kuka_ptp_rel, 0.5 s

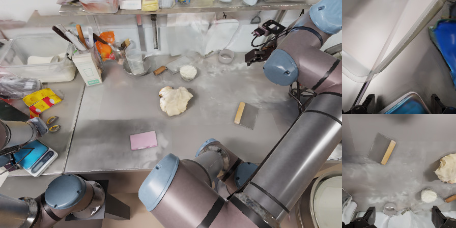R joints 44 -128 110 -93 -70 -41, 366 -391 430, 49 -2 -87, 2 100 -1, 88. L joints 126 -85 140 -148 -78 103, 195 701 18, -9 19 -98, 92 40 0, 87. Camera -143 -31 923, 53 -3 -85, -6 -100 0

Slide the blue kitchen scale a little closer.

L: PTP_REL {A1 -2.49, A2 -1.10, A3 1.98, A4 -0.34, A5 0.10, A6 -2.55}
